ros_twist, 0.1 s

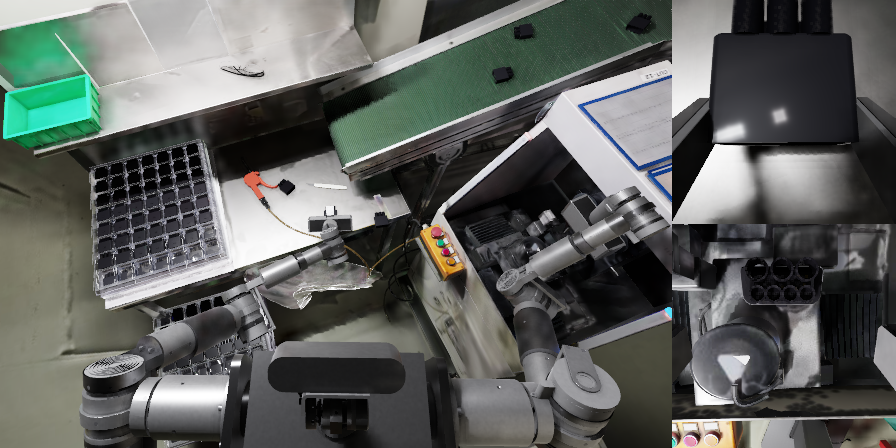R 431 -668 306, 8 -23 -97, -94 -35 1, 74. L 638 43 38, 58 2 -81, 5 -100 1, 49. Camera 10 -6 1275, 44 2 -90, 1 -100 -2

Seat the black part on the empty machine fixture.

right_twist: {linear: {x: 0.000, y: 0.000, z: 0.000}, angular: {x: 0.00, y: 0.00, z: 0.00}}
right_gripper: {position: 0.074}
left_twist: {linear: {x: -0.021, y: -0.012, z: 0.135}, angular: {x: 0.00, y: 0.00, z: 0.00}}
left_gripper: {position: 0.007}
